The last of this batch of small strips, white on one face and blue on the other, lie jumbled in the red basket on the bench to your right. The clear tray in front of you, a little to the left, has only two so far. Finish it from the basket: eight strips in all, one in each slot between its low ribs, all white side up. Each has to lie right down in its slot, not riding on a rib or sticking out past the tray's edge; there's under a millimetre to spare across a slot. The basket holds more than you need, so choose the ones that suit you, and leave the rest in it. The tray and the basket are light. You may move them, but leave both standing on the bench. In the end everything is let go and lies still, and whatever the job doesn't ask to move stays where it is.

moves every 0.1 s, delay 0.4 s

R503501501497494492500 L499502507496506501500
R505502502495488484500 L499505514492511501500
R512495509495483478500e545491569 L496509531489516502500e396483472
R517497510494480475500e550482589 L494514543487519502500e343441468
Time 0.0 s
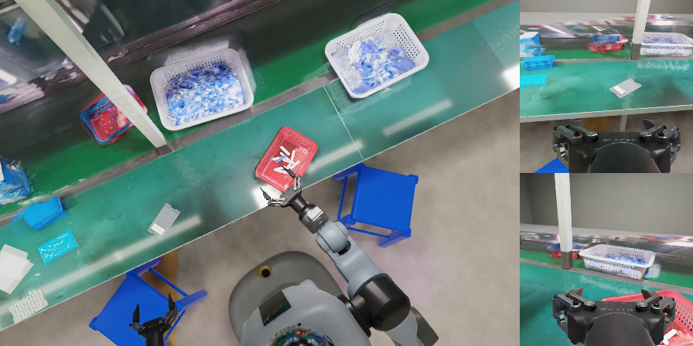C577 R508794316436528571574497567103e613772192 L417797216477560577595495532104e503759103

R525497516494478472500 L495521550484522503500
R529500518492477470500 L494527553482523503500e329418547
R535506519491474464500e537325659 L489525557482524504500e357428583
R537506520490472460500e478276654 L480522555482523505500e395446600
R528503518494481471500e463328602 L483515536487514503500e438464572
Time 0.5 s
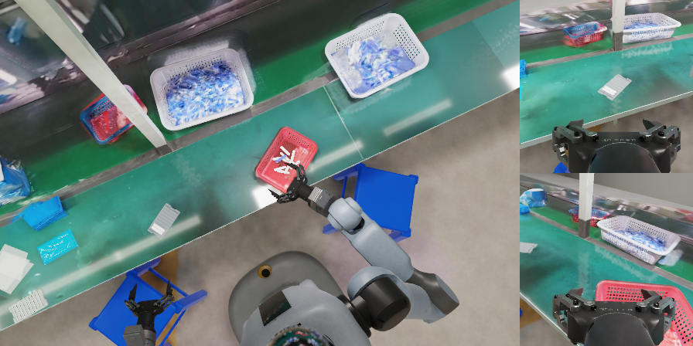C577 R514797316434558548550486585103e628762220 L416800231494571570600501508104e461749096

R527503517494480470500e428345581 L476514540484518505500e438455589
R527504516493478468500e407378561 L467516546480522508500e439447610
R521503515494480472500 L463516547478525509500e444442621
R516503512494483476500 L457514547476528511500e451440629
R510502509496490485500e442469515 L448509539478524514500e460438616
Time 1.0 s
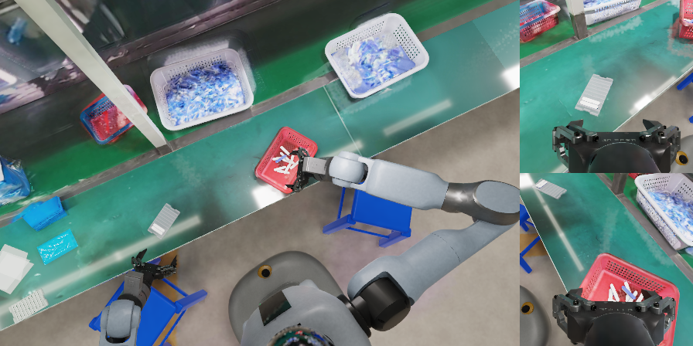C577 R525798321456588516509486599103e636699276 L420809252513582556597500477104e410729121

R505500509499495493500e462479506 L442502531481519515500e471439597
R506501504500498497500 L442496518486511514500e483448566
R502500503 L455491510493504510500e493467531
L480496502499500504500
L498502497
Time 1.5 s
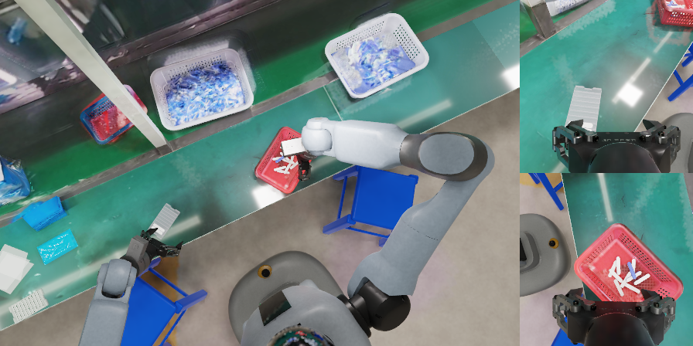C577 R533799325491600499477499597103e600663294 L423817266527589537588493454104e397724148

L500502498
hold
hold
hold
hold
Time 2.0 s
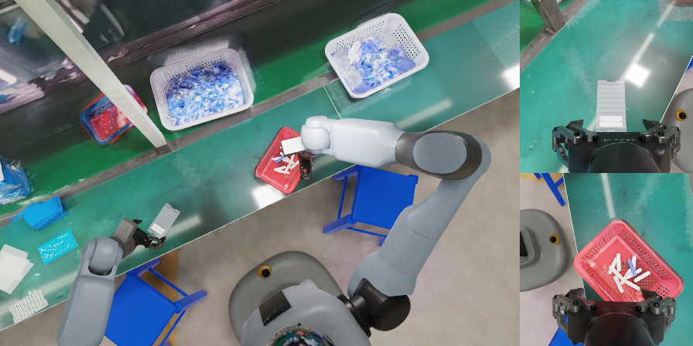C577 R534799325493600499476500597103e597661294 L410815270519594528586498448104e393712163

hold
R499501501500499500460 L501504503500500500481
R498502502500497499460 L503508506500500500481
R498506505500487499460e481496505 L506516512500500500486
R496508507500478499460e476497507 L507521516e500503524
R499511511500472497460 L507521513e501501523
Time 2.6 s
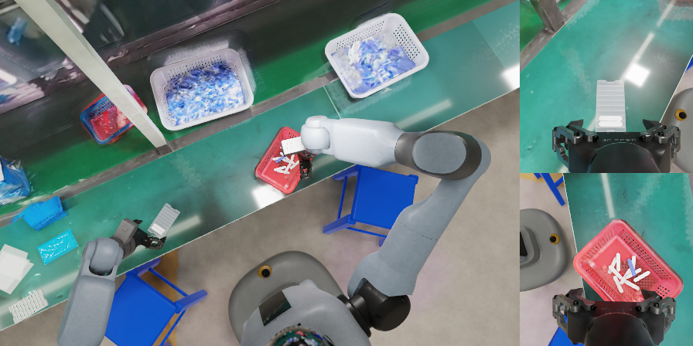C577 R534799326493600499476499597099e596661295 L410816270519594527585498448102e393713163

R497513513501469498467 L502518508
R494515518502465498482 L499512506
R493518519501462498493 L500509503
R492518519502460498500e477516513 L499504501e500492508
R494517519502460499500e482517511 Le500488508
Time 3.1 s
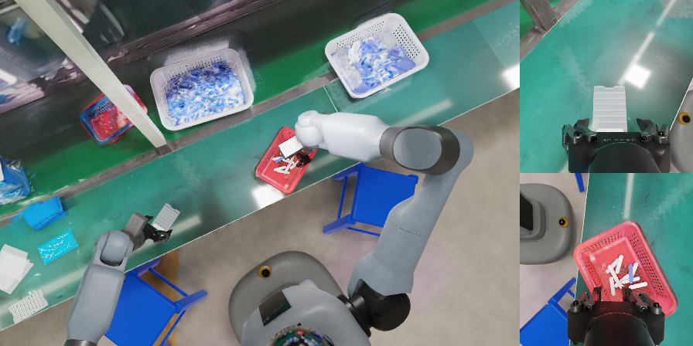C577 R533803330495600497443500582030e587661298 L414824275519594527585498447085e393714171

R492515516502459500500 L497498502
R493514516503459499500 L498498502
R493513513502460500500 L499498502
R494512511502461500500 L499498502e500490507
R496510510502464501500 Le500487509
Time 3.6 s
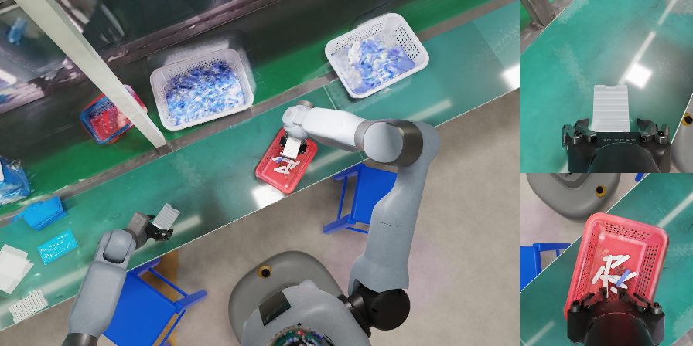C577 R529812340499600500401500515018e574667303 L414828276519594527585498448085e394712175

R495509507501467501500 L497499501
R497507506500472501500
R499507504500476501500
R499505503500486502500e490498500 Le501488508
R500503501500495501500e484494498 Le501486510
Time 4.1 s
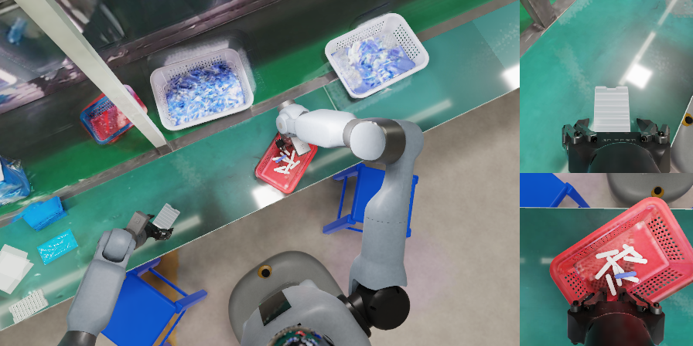C577 R526817346499600504413501451018e570671305 L414827276519594527585498448085e394710176

R501500503
R499500502
hold
hold
hold
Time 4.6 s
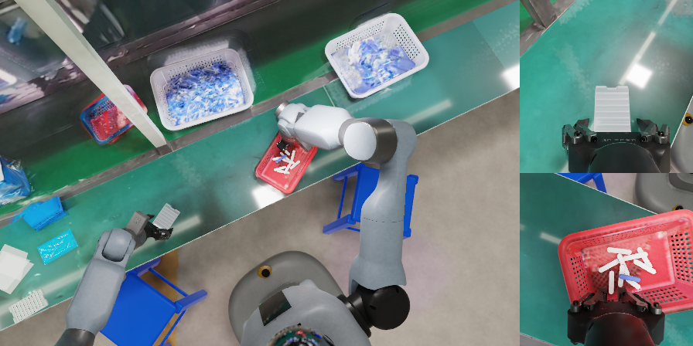C577 R525819348497600503430500428018e567672306 L414827276519594527585498448085e394707178

hold
hold
hold
hold
R499504500498501499500 L500500500499501500475
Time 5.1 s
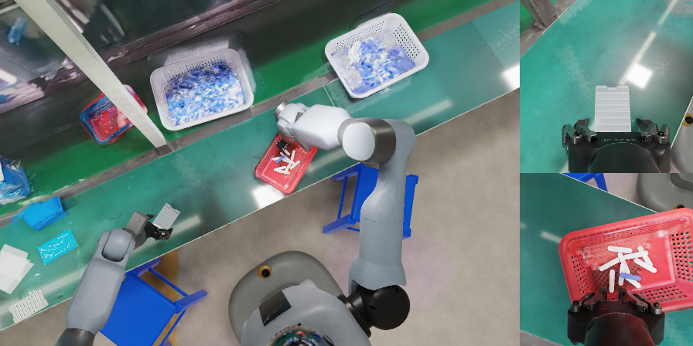C577 R525819348496600504431500428018e566672306 L414827276519594527585498448085e394707178

R499508500497501498500 L500499500499502499475
R498510500e477504500 L500499500500501500482
R497511500e476502499 L499501499500500500495
R501509501 L502497499e501488507
R502508500 L504493500e502484508
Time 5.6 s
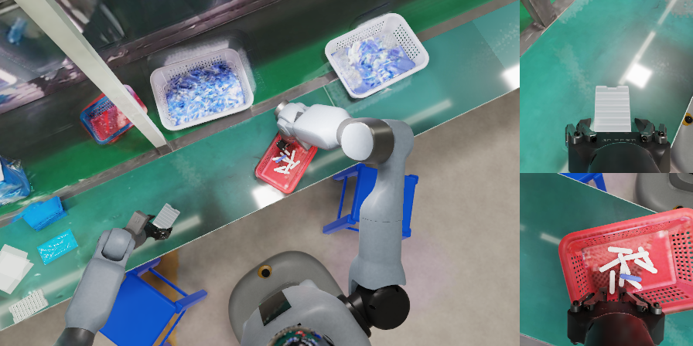C577 R526820348497600502430500429018e565673306 L414827276519594527585498447072e394706179

R500506500 L513491506500503501500
R499505500e482500498 L524491512500505500506
R498502500e479497496 L538495517500508499500
L543496522500510499500
L552498525500513500500
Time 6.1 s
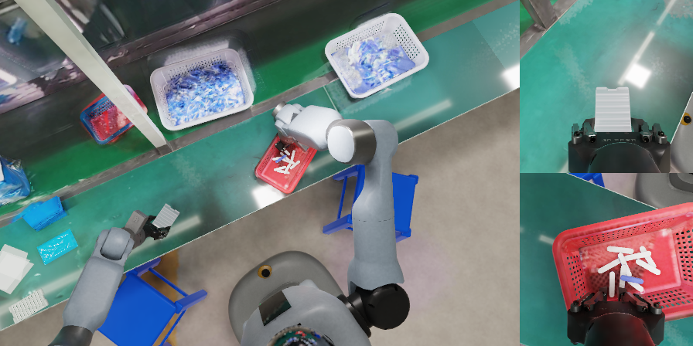C577 R525825348498600501430500429018e558675306 L414826277519594527585498447065e394703182

L557499526500514500500
Re488498497 L559499528500514500500
Re486497496 L557500528500514499500e522499548
L556500529500514499500e525499548
L554500528500514500500
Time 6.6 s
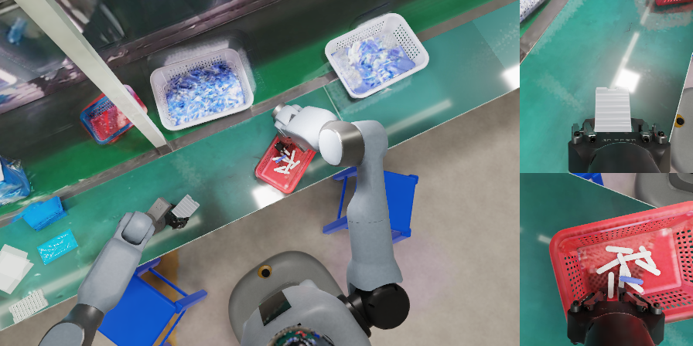C577 R525826348498600501430499429018e553675306 L434824286523595523575498434064e398702195

L549499527500512500500
L544500523500511500500
Re490499497 L532503519501508500500
Re489499497 L526505516501506500500
L514508508500503500500
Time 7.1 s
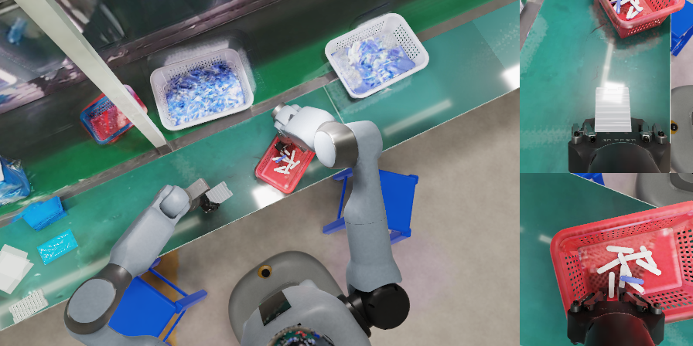C577 R525826348498600501430500428018e550674305 L463824300529594516556497417064e409702217

L507508504
L501506502
L501502501
hold
hold
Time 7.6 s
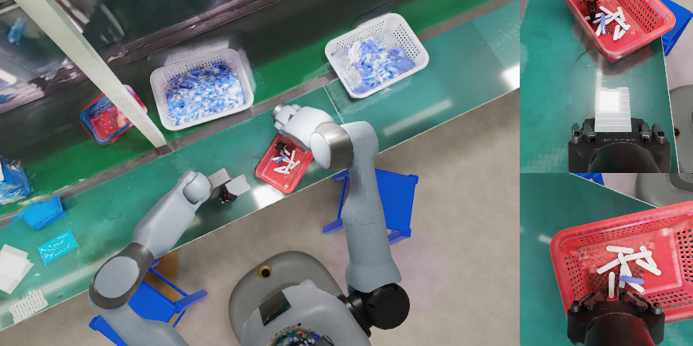C577 R525826348498600501430500429018e548674304 L477826307530594514547498412064e418705228

hold
hold
R500500500500500500489 L501500500500500500540
R500500500500500500489 L501500500500500500540
R500500500500500500493 L501500500500500500530
L500500500500500500512
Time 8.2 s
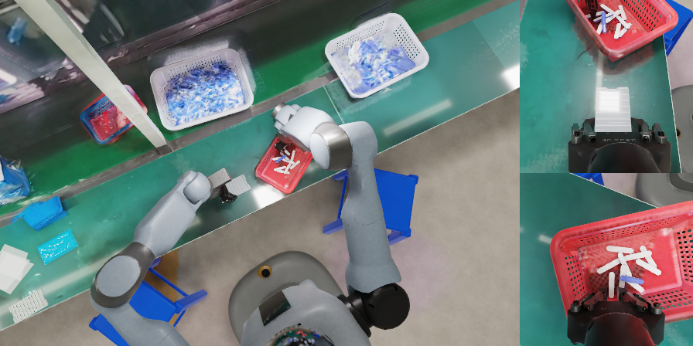C577 R525826348498600501430500429018e548674304 L477827307530594514547498412065e418706229

hold
hold
hold
hold
L498494499
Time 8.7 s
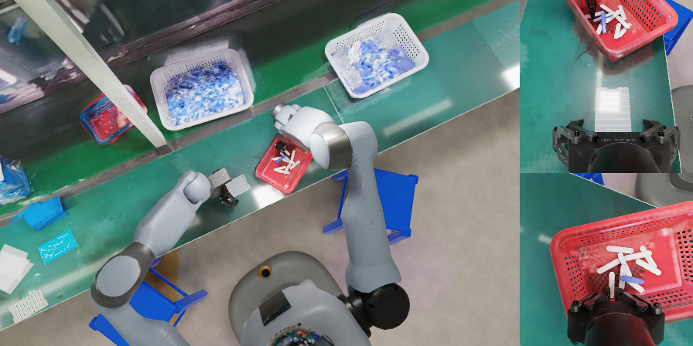C577 R525826348498600501430500429008e548674304 L477827307530594514547498412103e418705228

L495487497
R500494500 L482477491500500499500
R500488500 L471472485501500498500
R502476501500502500500 L456480478502500497500
R504467502499503499500 L450491471502500495500
R497458497500505500500 L446498468503500494500
R490454490500507500500 L447498470503500494500
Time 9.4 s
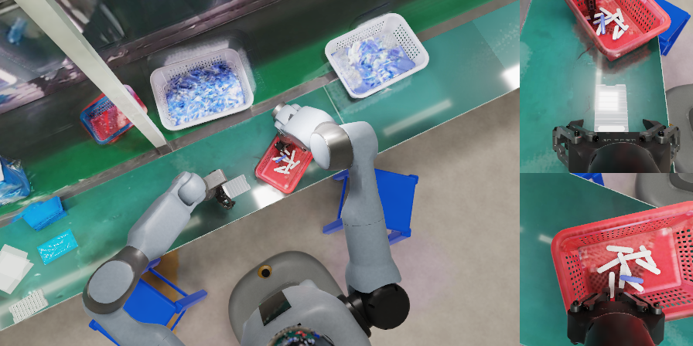C577 R525824348498600501430500429008e548672303 L472821304531594514547497412103e414702224

R473472472500507500500e486473480 L453498474503499493500e477512453
R459492460500507500500 L457498478504499493500e481516456
R454505449499507499500 L465499483504498493500
R454506451499507499500e485499494 L472499486503499494500
R460505457499506499500e496503501 L482499492503500495500
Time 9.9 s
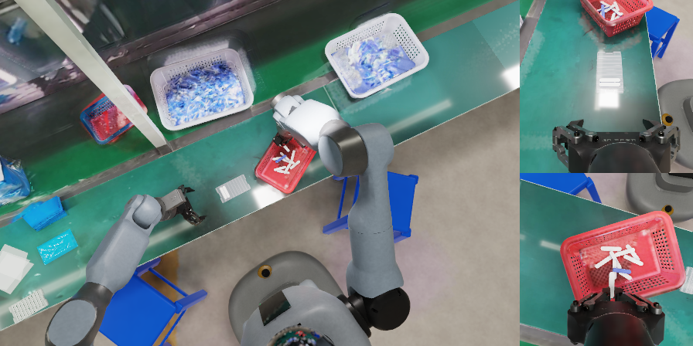C577 R521806346498600502424500436008e549660297 L447817291540590518546497411103e401699203

R463505462498507501500 L486500495503499496500
R477505475499506500500 L494500498
R484504482500504500500e507508508 L497499499
R494502492e515507511
R498501495
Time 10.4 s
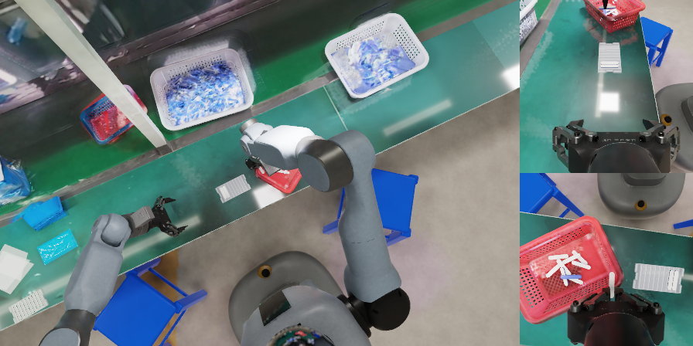C577 R500807325499600502415500447008e540656292 L433817283549584524547498412103e396704189

hold
hold
hold
hold
hold
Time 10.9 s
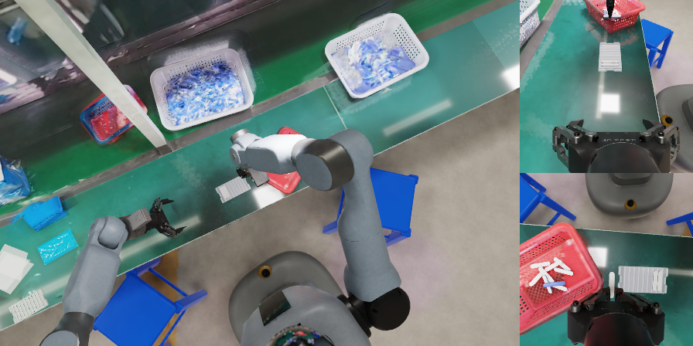C577 R494807319499600502413500451008e540658293 L432817282550583525548498412103e395704188

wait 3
R494504497502500501500
R487507494504500502500
R474516485506500503500e497516509
R463522479508499503500e493525513
R461524474506500504500
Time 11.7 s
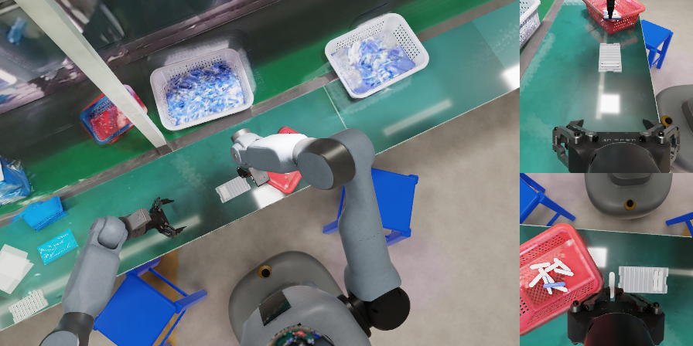C577 R493808319498600503412499452008e540660294 L432817283550583525548498412103e395704187

R464522478506500504500
R472519483505499502500e489527508
R480517488503499501500e499530513
R488513495
R494510500
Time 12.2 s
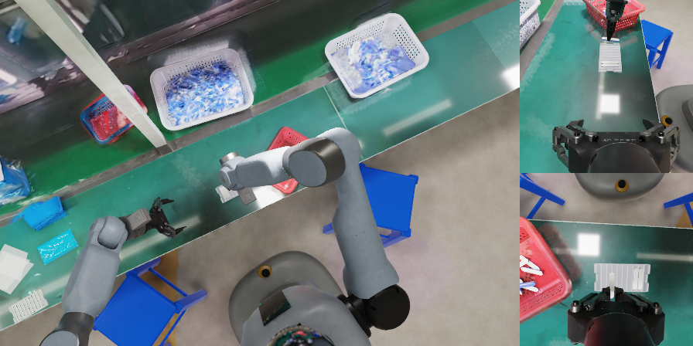C577 R479816312492599514412500453008e536667297 L432817283550583525548498412103e395704187

R497505503e507512508
R498502501e508509507
hold
hold
hold
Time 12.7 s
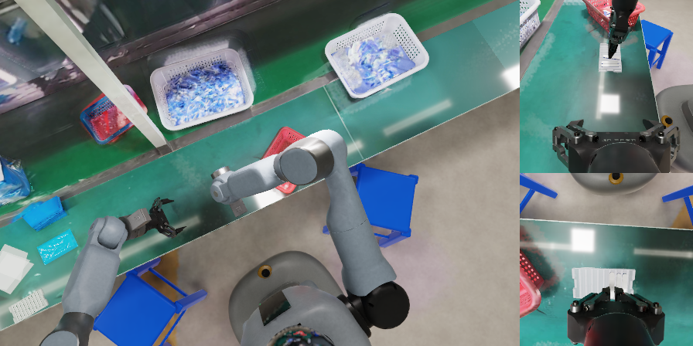C577 R472823308491598518412501452008e534677300 L432817283550583525548498412103e395704187

hold
R498500500
R498500500e507507505
Re507507505
hold
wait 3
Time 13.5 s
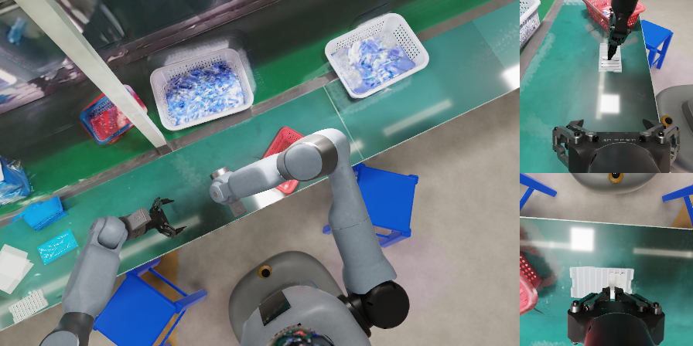C577 R472823308490598518412500452008e536680302 L432817283550583525548498412103e395704187

hold
R501500500
Re509506505
Re508506505
hold
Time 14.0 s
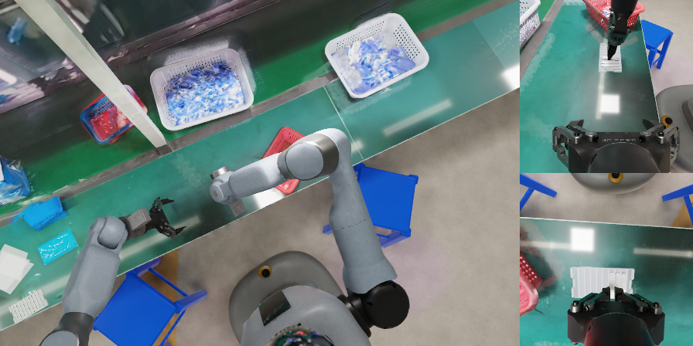C577 R472823308490598518412500452008e536680303 L432817283550583525548498412103e395704187

hold
hold
hold
R500499501500500500510
R501500500500500500510
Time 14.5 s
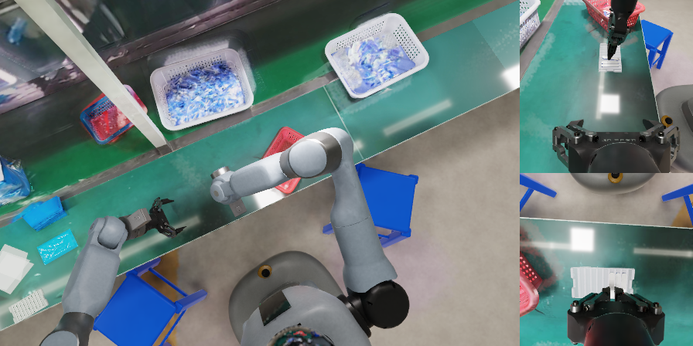C577 R472824309490598518412500453008e538682304 L432817283550583525548498412103e395704187

R501500500500500500507
hold
hold
hold
hold
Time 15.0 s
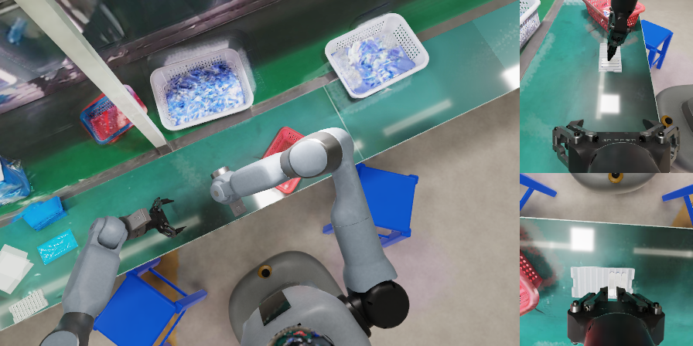C577 R472823308490598518412500452015e538682304 L432817283550583525548498412103e395704187

R502494501500503500500
R505488501499506499500
R516478507498517498500
R527473513497526496500e530494507
R538470520496533496500e540494508
R542470521494538497500
R546472525494541497500
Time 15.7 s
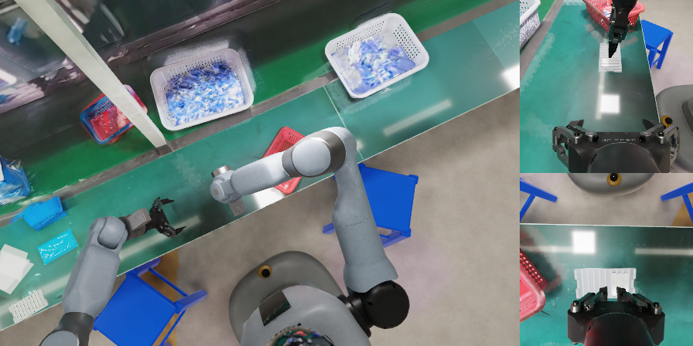C577 R475820309493598517408501460016e541680304 L432817283550583525548498412103e395704187

R547474526493543498500
R548494526492543499500
R547512527492544500500
R543524521492542500500
R536525518493540501500
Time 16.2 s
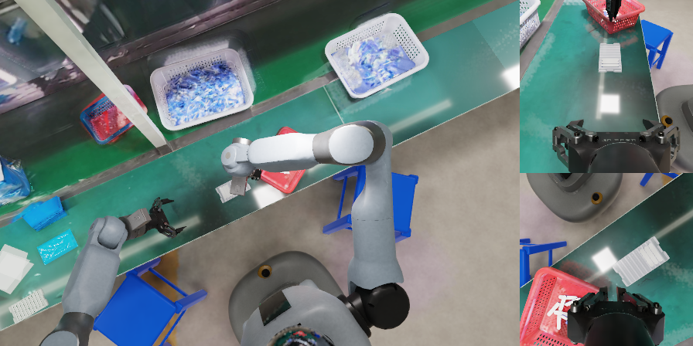C577 R499806318510599503406509532016e563679308 L432817283550583525548498412103e395704187

R527522514494535502500
R523518513495532503500
R514511509497521502500
R510508506499511501500e507501498
R502503503500504501500e499496500
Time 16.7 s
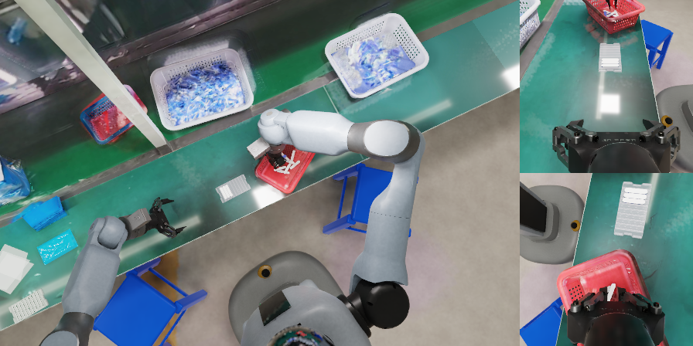C577 R517813327504599484445515582016e581686309 L432817283550583525548498412103e395704187

R502501502
R498499502
R498499501
R498499501
hold
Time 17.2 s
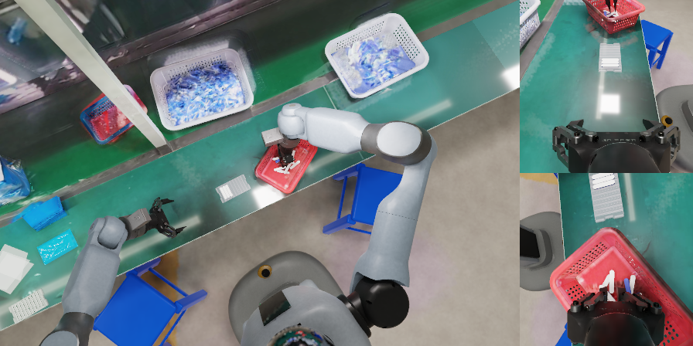C577 R523818329497598480469518593016e589690308 L432817283550583525548498412103e395704187

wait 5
R500506498
R499513497
R500516495
R500514496
R499510497e490498502
R499507498e489496502
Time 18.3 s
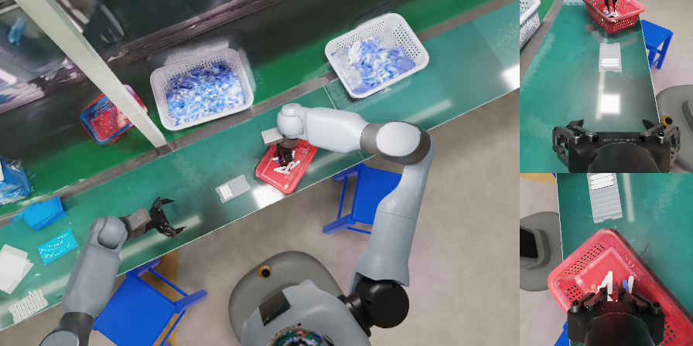C577 R522819330497598481469517593016e588690309 L432817283550583525548498412103e395704187

R501503500
hold
hold
hold
R500500500500500500490
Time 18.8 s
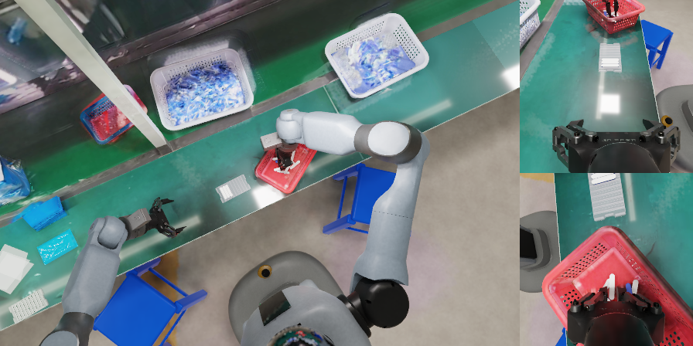C577 R522825328497598480469518593016e584691310 L432817283550583525548498412103e395704187

R500500500500500500490
R500500500500500500494
hold
hold
hold
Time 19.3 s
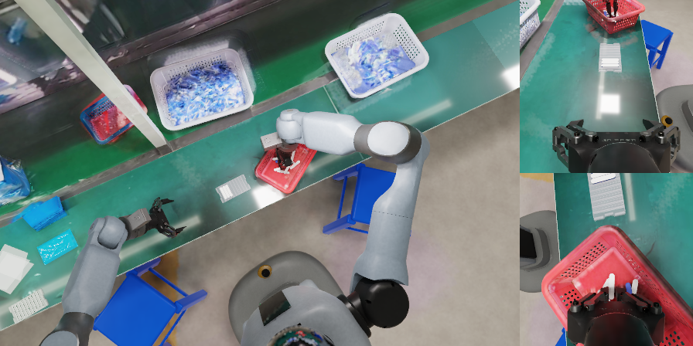C577 R522825328497598480469518593008e584691309 L432817283550583525548498412103e395704187

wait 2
R500498501
R500495501
R499489502501495500500
R499484501501490499500
R493479498502479500500e484478498
R488476496503470500500e480475497
R482473492504463500500
R476472489505460501500
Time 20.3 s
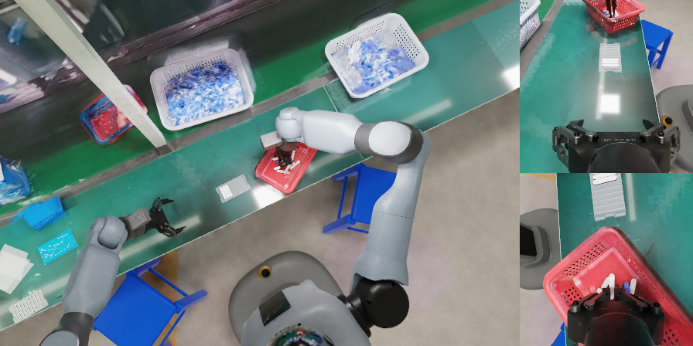C577 R522822329498598481464517592008e583689309 L432817283550583525548498412103e395704187

R471473485505458502500
R468475483504456502500
R467488483503456503500
R467499485503456504500
R474506487502459504500
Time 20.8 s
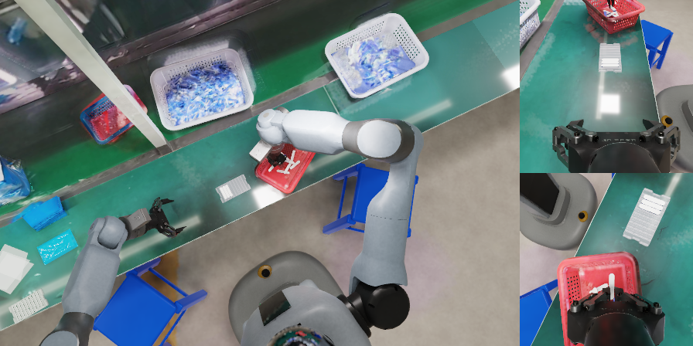C577 R512808326506599492413509549008e573677307 L432817283550583525548498412103e395704187

R479506488501462504500
R487505491500469503500
R491503493500474503500
R496502496500486502500
R499501496499496500500
